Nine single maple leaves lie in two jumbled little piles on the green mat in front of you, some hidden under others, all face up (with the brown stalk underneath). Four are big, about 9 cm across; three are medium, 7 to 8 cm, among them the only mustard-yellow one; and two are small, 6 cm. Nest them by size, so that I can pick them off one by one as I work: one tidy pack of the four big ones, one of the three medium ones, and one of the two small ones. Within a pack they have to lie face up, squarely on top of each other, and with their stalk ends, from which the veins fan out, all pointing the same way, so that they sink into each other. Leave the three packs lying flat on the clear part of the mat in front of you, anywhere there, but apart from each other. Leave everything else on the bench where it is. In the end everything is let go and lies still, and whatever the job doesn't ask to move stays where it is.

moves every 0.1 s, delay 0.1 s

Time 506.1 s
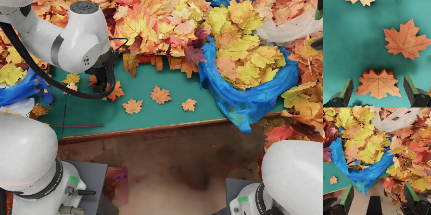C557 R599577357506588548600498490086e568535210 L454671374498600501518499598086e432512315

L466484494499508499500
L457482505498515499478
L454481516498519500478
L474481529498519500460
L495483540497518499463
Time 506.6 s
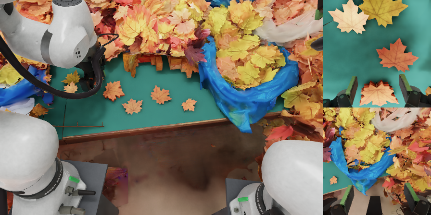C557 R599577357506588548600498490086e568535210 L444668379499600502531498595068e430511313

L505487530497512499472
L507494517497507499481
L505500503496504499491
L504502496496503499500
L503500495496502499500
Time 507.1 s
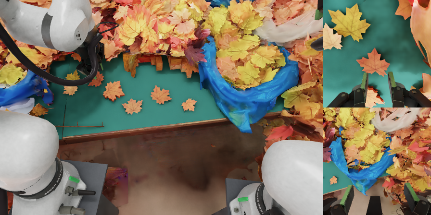C557 R599577357506588548600498490086e568535210 L443664389499600503541498591035e429511314

L503499495496502499500
L502498497497501499500
L501498498
L499498499
L498498499
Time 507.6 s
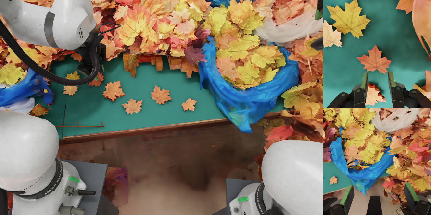C557 R599577357506588548600498490086e568535210 L444665387500600499543501590035e429512315

L498499500
L498499500
hold
hold
hold
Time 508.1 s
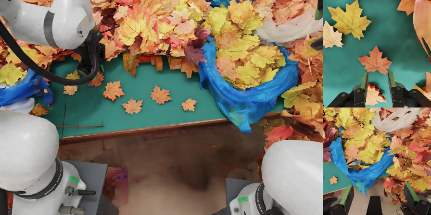C557 R599577357506588548600498490086e568535210 L444665387500600499543501590035e429512315

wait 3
L500506502
L501513504
L501520504
L501526504
L500527503
L500525502
L500519503
L500513504
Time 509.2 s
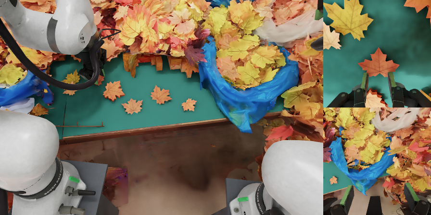C557 R599577357506588548600498490086e568535210 L444670386500600497543502590035e430513320

L500509506
L500507506
L500506506
L500506506
L499506504502500500540
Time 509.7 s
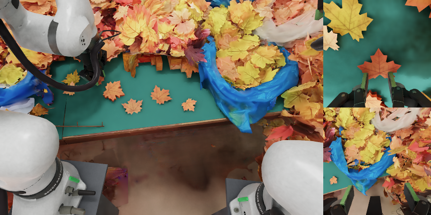C557 R599577357506588548600498490086e568535210 L444671386500600498543502590035e430514321

L499505503501500501540
L499503503501500501540
L498504501500500501535
L498503500500499500526
L499501500500499500517
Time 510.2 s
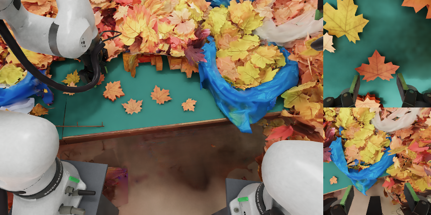C557 R599577357506588548600498490086e568535210 L444672387500600499543501590069e430515323

L500499500500499500508
L500497500
L500497500
L500497499
L500497499
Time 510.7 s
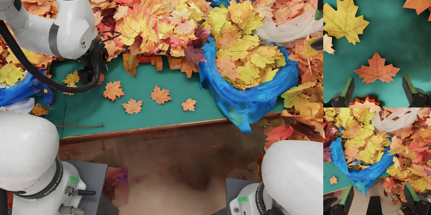C557 R599577357506588548600498490086e568535210 L443673388500600499543501591082e430515324

L500498499
L500498499
L500498499
L500499499
L500501499
L500503499
L500505499
L500505499
L500505499
L500505499
L501505499
L501505499
L501505499
L501503500
L501502501
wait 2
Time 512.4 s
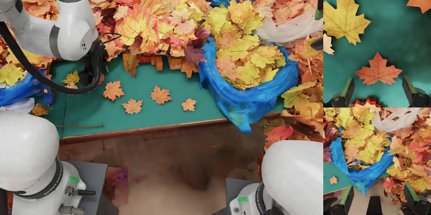C557 R599577357506588548600498490086e568535210 L443675387500600499542501591082e431516325

hold
hold
L500499501500501500465
L500499501500501500465
L500499500500500500468
